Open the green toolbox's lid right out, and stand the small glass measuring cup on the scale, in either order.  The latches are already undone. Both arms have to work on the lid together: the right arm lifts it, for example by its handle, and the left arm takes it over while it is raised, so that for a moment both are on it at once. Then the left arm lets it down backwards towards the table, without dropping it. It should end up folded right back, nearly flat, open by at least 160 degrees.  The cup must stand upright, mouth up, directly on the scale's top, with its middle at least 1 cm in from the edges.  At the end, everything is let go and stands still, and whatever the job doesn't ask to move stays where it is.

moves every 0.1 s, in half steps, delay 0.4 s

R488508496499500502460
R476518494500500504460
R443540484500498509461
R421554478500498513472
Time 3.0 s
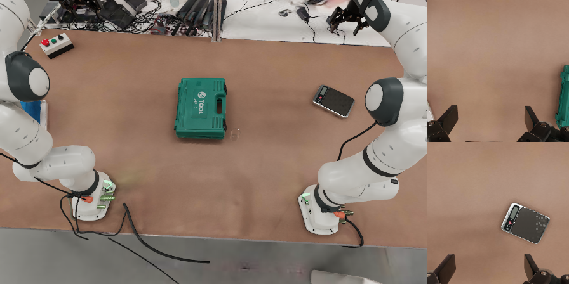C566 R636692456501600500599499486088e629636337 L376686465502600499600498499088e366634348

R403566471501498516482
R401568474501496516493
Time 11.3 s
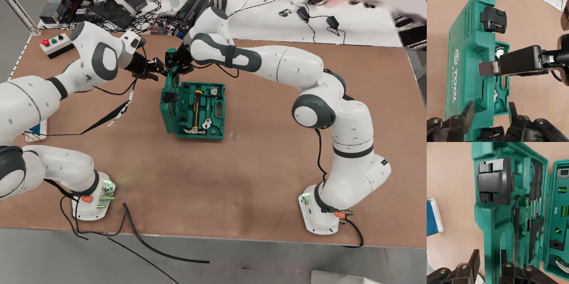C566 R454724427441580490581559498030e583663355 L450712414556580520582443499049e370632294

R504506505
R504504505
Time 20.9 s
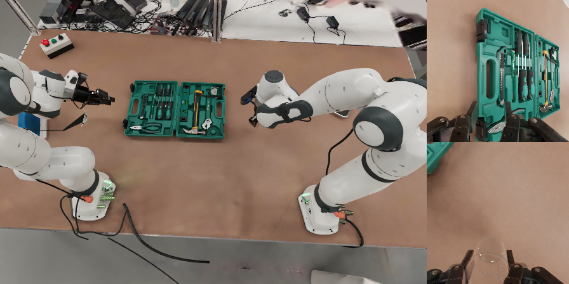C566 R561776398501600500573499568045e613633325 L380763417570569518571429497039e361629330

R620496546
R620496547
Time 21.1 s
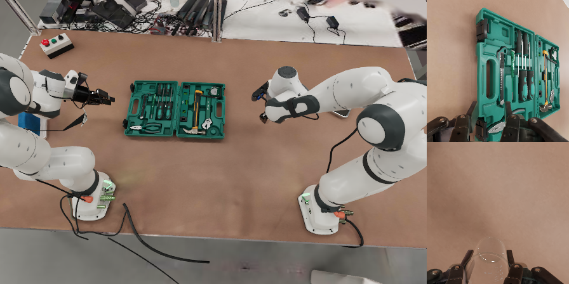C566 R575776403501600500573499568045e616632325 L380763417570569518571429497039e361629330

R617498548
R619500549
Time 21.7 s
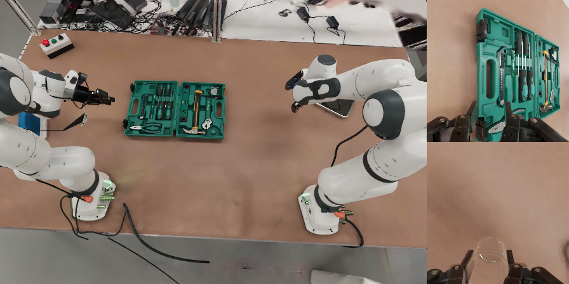C566 R614775419501600500573499568045e624633329 L380763417570569518571429497039e361629330

R618498551
R617498553
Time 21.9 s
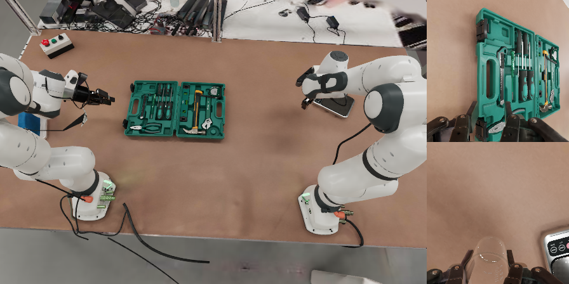C566 R627775424501600500573499568045e627634333 L380763417570569518571429497039e361629330

R600496546
R584496538
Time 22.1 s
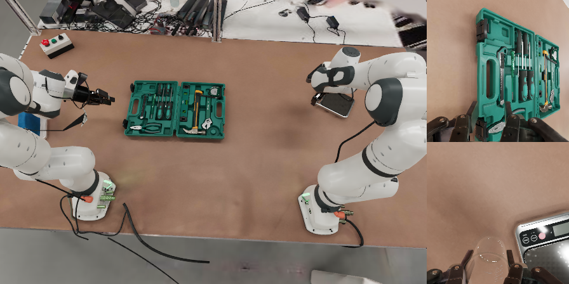C566 R640775429501600500573499568045e630636337 L380763417570569518571429497039e361629330

R550508525
R531520518
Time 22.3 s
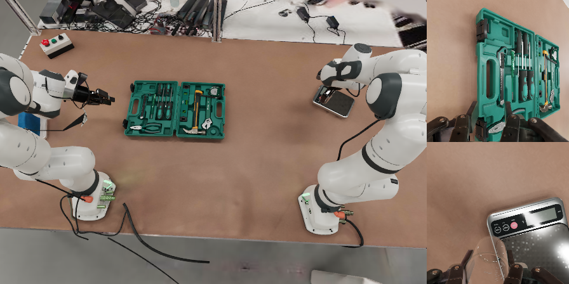C566 R654776434501600500573499568045e633638342 L380763417570569518571429497039e361629330

R507538508
R497542505
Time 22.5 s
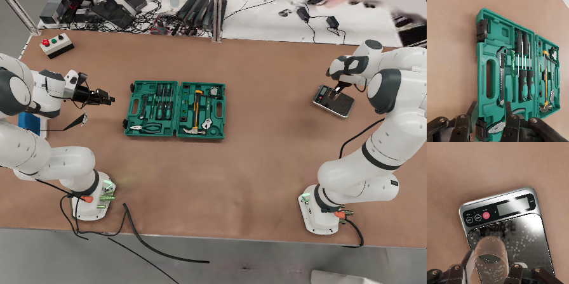C566 R665776439501600500573499568045e636641346 L380763417570569518571429497039e361629330

R493528501
R495514502
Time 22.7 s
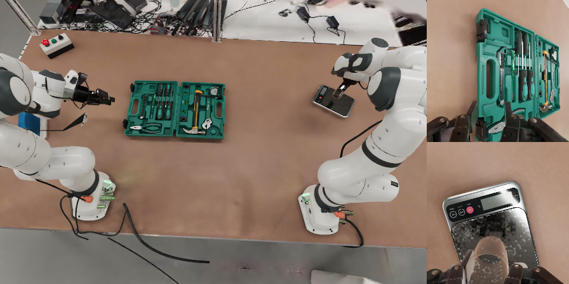C566 R670777441501600500573499568045e638643349 L380763417570569518571429497039e361629330

R495500502
R496500500
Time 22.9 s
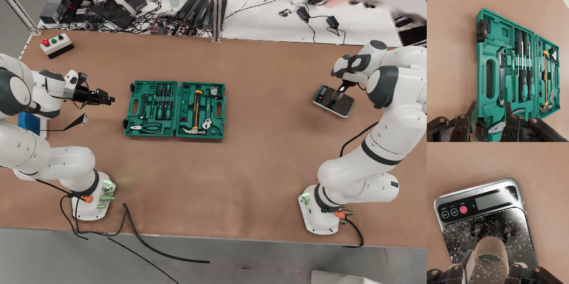C566 R672783442501600499573500568045e640646352 L380763417570569518571429497039e361629330

R496500500
R496500500
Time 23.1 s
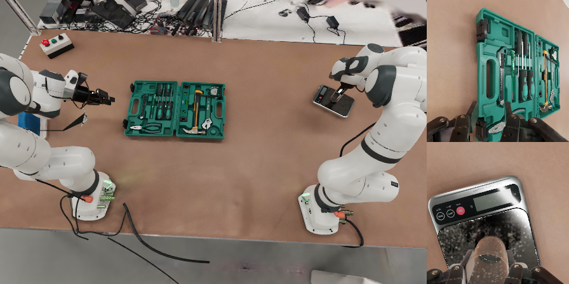C566 R671785442501600499573500568045e640647353 L380763417570569518571429497039e361629330

R496500500
R496500500
R496500500
R496498500
R496498500
R496500500
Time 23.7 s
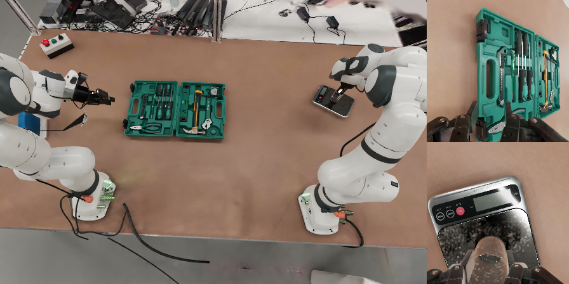C566 R671785442501600500573500568045e640647353 L380763417570569518571429497039e361629330

hold
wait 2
R498498499499500502529
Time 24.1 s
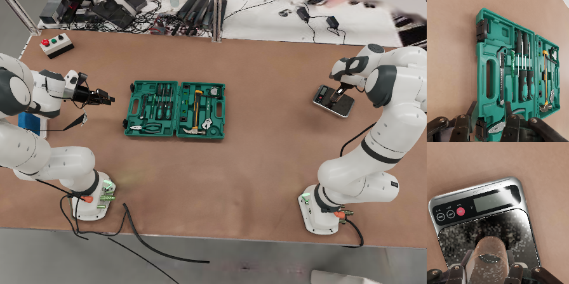C566 R671785442501600500573500568045e640647353 L380763417570569518571429497039e361629330

R498498499499500502529
R500488500500500500529
R505476503501500498521
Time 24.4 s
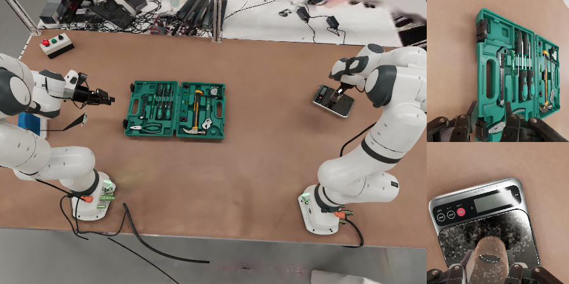C566 R671785442501600500573500568045e640647353 L380763417570569518571429497039e361629330

R506442501501500498511
R505416496
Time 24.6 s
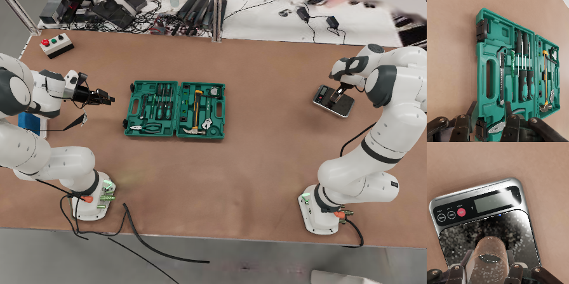C566 R670785442500600500573500568049e640647353 L380763417570569518571429497039e361629330

R505394496
R505394496
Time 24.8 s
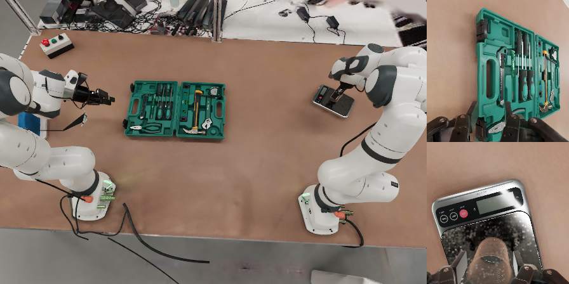C566 R670784442500600500573500568068e640646353 L380763417570569518571429497039e361629330

R505428498
R505458498
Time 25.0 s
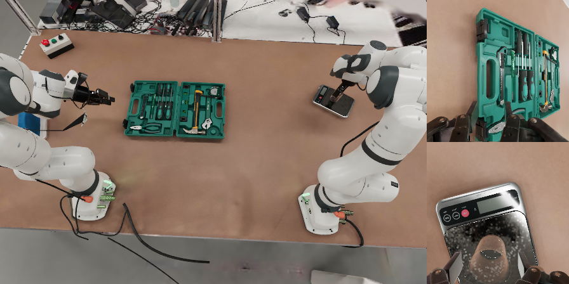C566 R670778442500600501573500569074e639644350 L380763417570569518571429497039e361629330

R505488498
R504494500
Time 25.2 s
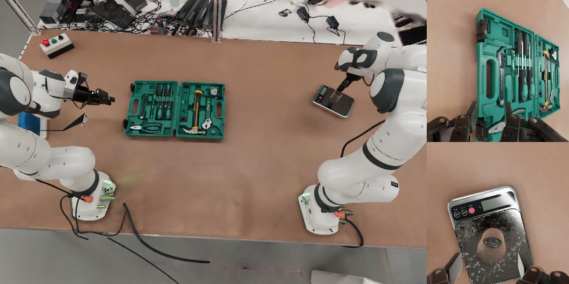C566 R670766442500600501573499569074e638640344 L380763417570569518571429497039e361629330

R505496498
R505496498
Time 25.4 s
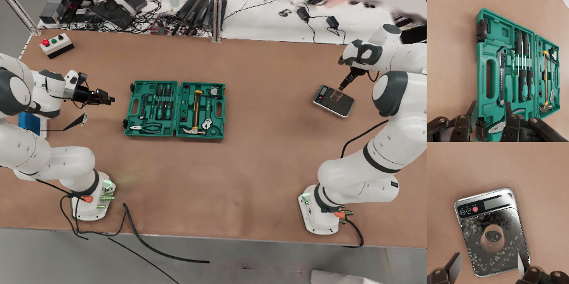C566 R670760442500600501573500569074e637638341 L380763417570569518571429497039e361629330

R503498499
hold
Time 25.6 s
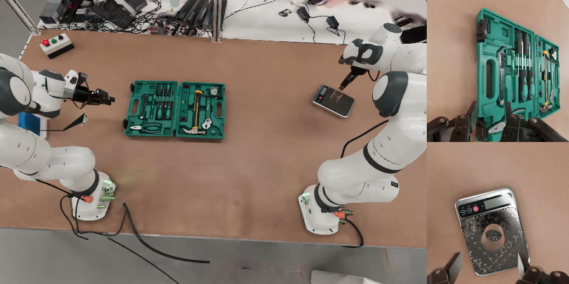C566 R670759442500600501573500569074e637638340 L380763417570569518571429497039e361629330

hold
hold
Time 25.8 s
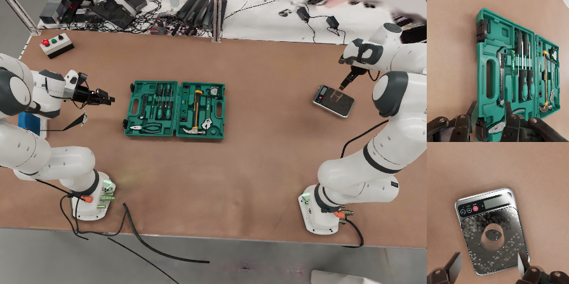C566 R670759442500600500573500569074e637638340 L380763417570569518571429497039e361629330

hold
hold
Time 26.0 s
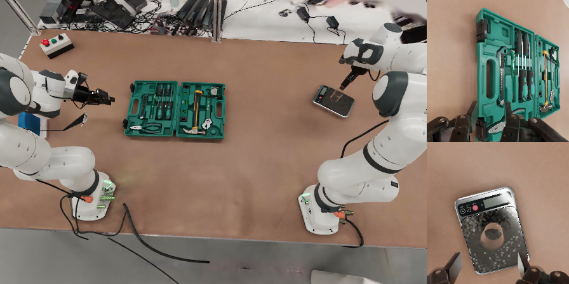C566 R671759442500600500573500568074e637638340 L380763417570569518571429497039e361629330

hold
hold
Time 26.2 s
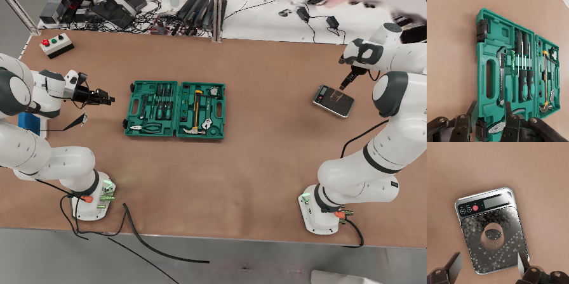C566 R671759442500600500573500568074e637638340 L380763417570569518571429497039e361629330

hold
hold
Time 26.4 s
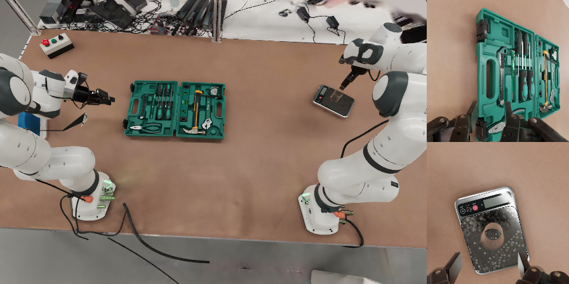C566 R671759442500600500573500568074e637638340 L380763417570569518571429497039e361629330

hold
hold
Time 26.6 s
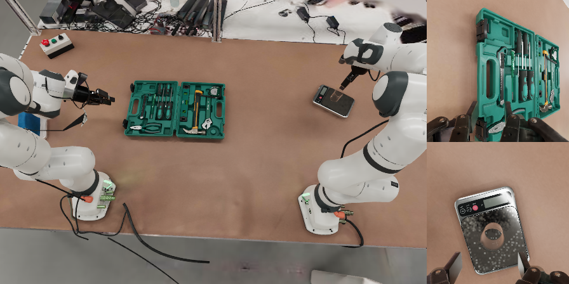C566 R671759442500600500573500568074e637638340 L380763417570569518571429497039e361629330

hold
hold
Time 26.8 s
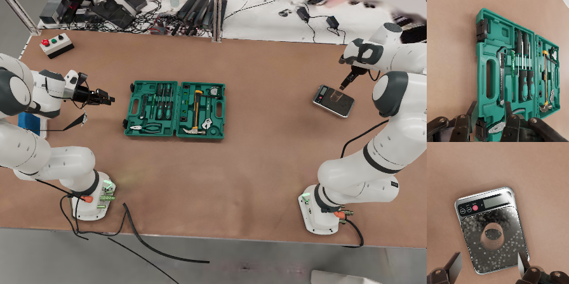C566 R671759442500600500573500568074e637638340 L380763417570569518571429497039e361629330

hold
hold
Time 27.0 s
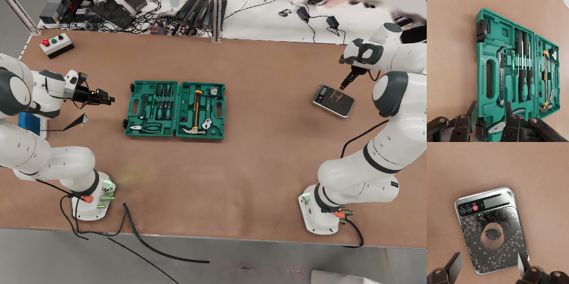C566 R671759442500600500573500568074e637638340 L380763417570569518571429497039e361629330

done
